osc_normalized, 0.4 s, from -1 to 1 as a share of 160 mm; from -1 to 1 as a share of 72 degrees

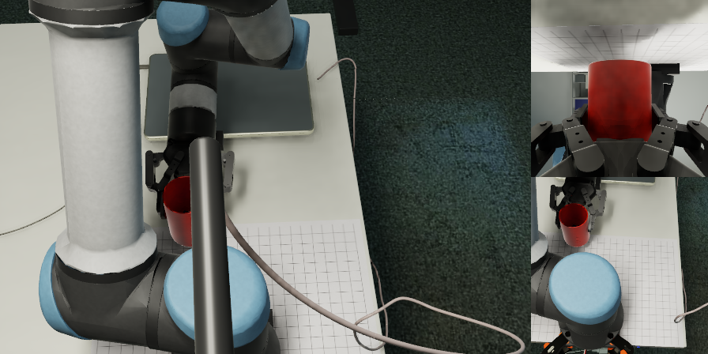R 208 52 85, -97 5 -26, -5 -100 0, 64. Camera -338 -38 918, 58 -3 -81, -5 -100 0

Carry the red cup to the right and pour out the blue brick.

[-0.037, -0.662, -0.007, 0.000, -0.011, -0.123, 0.44]
